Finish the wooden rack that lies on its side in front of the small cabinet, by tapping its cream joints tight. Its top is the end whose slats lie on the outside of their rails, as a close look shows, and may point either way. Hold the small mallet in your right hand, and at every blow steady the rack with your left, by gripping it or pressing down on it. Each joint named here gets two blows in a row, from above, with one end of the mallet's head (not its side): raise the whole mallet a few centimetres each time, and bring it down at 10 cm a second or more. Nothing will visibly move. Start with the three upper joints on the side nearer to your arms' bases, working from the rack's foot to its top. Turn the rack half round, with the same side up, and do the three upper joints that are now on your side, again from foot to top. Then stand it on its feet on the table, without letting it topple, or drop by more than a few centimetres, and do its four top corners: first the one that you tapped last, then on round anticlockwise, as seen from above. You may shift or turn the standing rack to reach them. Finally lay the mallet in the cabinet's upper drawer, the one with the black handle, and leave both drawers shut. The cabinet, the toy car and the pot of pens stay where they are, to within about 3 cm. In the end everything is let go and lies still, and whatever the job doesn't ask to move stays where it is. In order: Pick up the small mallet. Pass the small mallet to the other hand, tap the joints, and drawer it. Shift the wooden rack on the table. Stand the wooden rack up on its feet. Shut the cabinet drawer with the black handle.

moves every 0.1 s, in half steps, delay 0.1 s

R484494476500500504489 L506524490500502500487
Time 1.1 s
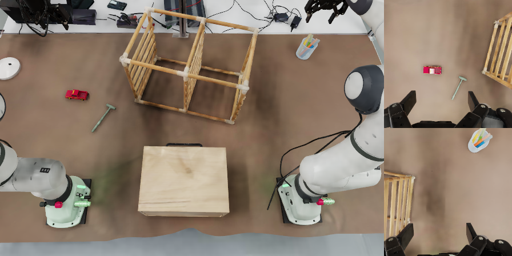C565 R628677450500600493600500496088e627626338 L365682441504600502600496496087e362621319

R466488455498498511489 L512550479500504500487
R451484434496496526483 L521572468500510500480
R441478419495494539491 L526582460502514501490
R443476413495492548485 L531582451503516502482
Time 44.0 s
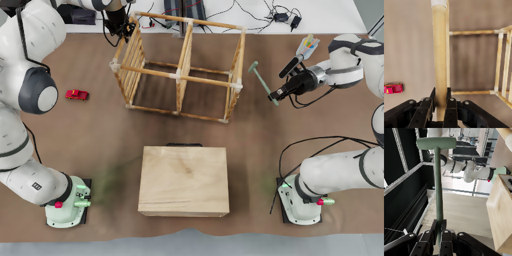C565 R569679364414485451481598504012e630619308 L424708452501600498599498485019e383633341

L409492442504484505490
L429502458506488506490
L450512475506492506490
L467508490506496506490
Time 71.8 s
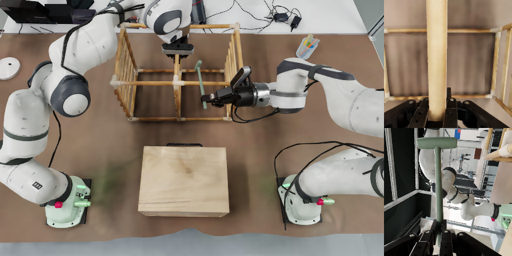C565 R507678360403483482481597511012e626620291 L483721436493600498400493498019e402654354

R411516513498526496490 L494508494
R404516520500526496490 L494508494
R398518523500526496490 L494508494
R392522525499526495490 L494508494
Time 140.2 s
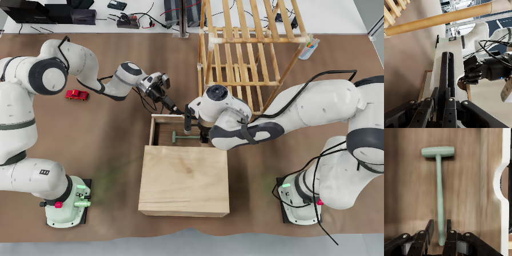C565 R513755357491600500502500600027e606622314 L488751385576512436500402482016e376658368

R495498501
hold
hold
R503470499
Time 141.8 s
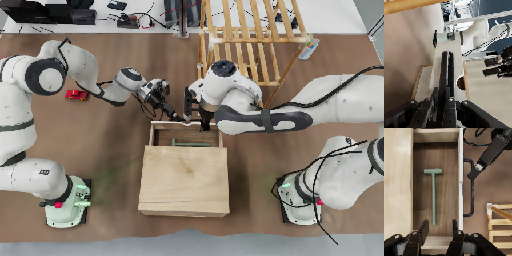C565 R512725357488599498500502600044e621619308 L488751374575510435500401485016e376655366

R570436507504504493514 L498502425508498498490
R579430507504504493528 L497502415508498498490
R585424509504504493520e573504455 L498502406510498499490
R588420508506504494526e574506453 L498502401510496499490
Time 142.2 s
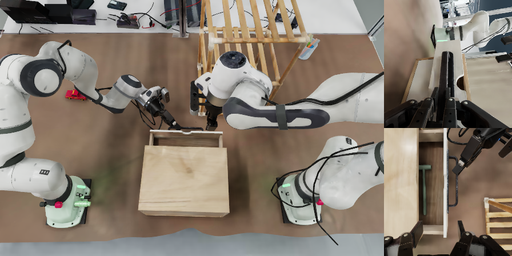C565 R518716357488599497501503600067e629619306 L488751364575510435500401486016e377651363

R588420508506502494517 L498500401510496499490
R570444504506502494514 L500500418510496499490
R554466504506500494507 L498500436512498500490
R539488505507500492500 L500500456512498500490
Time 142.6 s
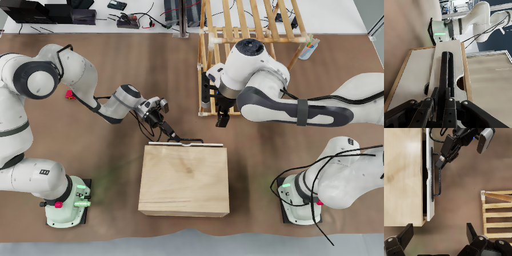C565 R525705358487599497502503600088e637619302 L487751350575509435500401486016e377646359

R534500506505500491500 L499500469512498500490
R531504507506502490500 L499500474510498499490
R531504507505502491500 L500500477510498499490
R525502505506502494500 L500500477510500499490
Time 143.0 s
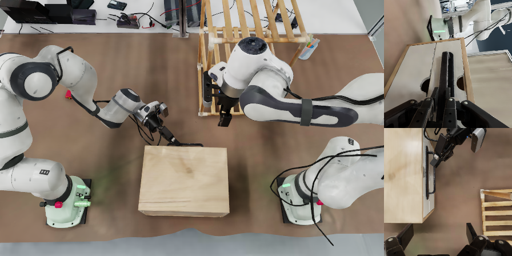C565 R527705358488599498501502600088e638619301 L487751346576510436501401486016e378645357

R519500504 L500500477510500499490
R512498500 L500500477510502499535
R505496499 L500500477511502497535
R502496497 L500500477511502497534
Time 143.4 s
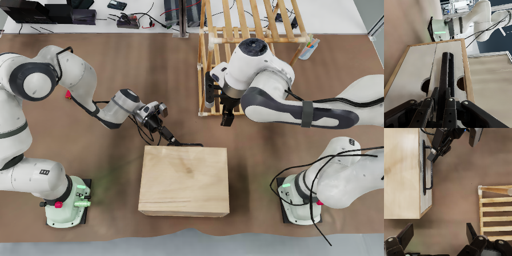C565 R530705359491600500501500600088e639620300 L487751345576510436501401486021e378644357

L505494487509502496525
L508486498509500496516
L508482498505502496507
L504488500
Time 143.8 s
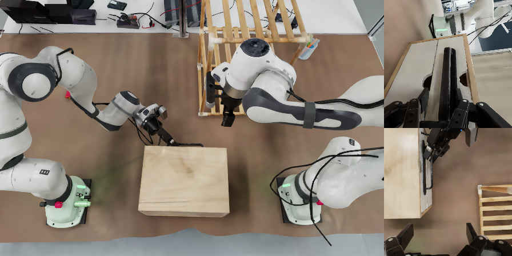C565 R530704358490600500502500600088e640620299 L487752342576512436501402482050e378643356

L503494506
L500498507
L500500507
L501500505
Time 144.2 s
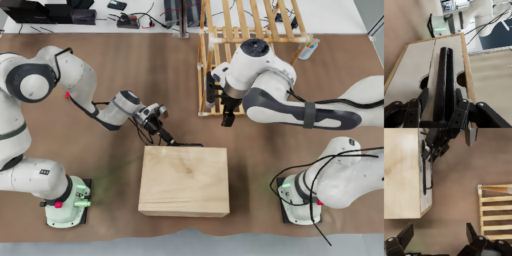C565 R530705358490600500502500600088e640620299 L487751342575513435500402481050e378642355

L501500505
hold
L481494521
L460488539
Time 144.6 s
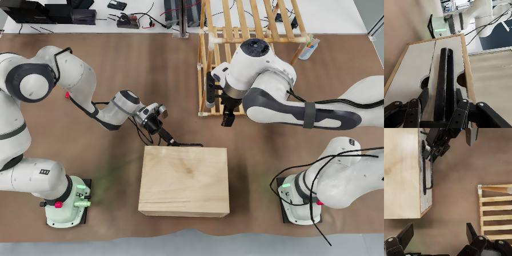C565 R530705358490600500502500600088e640620299 L487751343576513436500402481050e377642355

L442476554
L428466559
L423456555499504502519
L429452546498506503519
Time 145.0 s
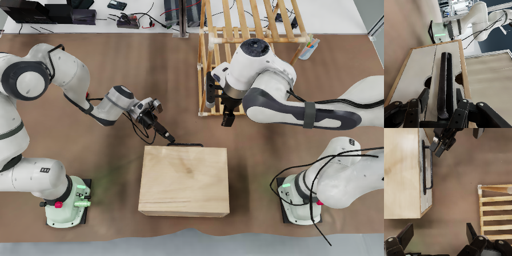C565 R530705358490600500502500600088e640620299 L481749351578511438499402481052e373641355

L446460528499506506517
L455462517499508506525
L462466510499508506517
L462468505496508507516
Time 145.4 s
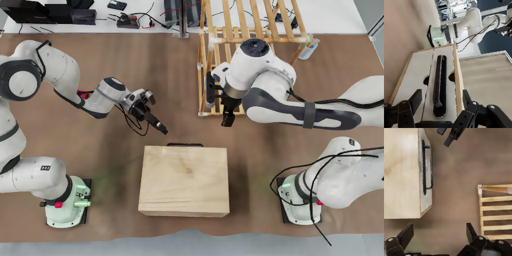C565 R530705358490600500502500600088e640620299 L474743358579511439498402480076e369638352

L464472506496508507506
L465478505496508507500
L467480504496508507500
L470482503496508507500
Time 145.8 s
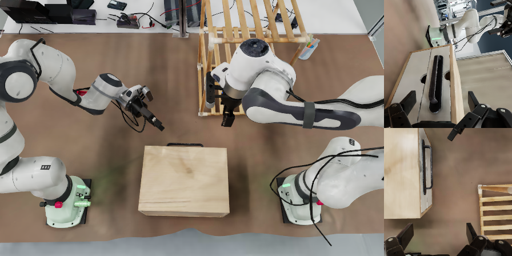C565 R530705358491600500502500600088e640620299 L471739360578511439498402480087e368636350

L471482502496508507500
L473482503496506507500
L476484502496506507500
L478488498496506507500
